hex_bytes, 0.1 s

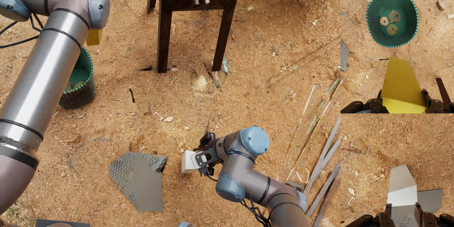R 177 1078 157, -35 94 -1, -9 -4 -100, 39. L -169 803 525, 25 96 7, -20 -2 98, 60. Camera 1307, 8 96 27, 100 -8 0

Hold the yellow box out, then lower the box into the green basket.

8008008008008008008C5804802800800800800C61
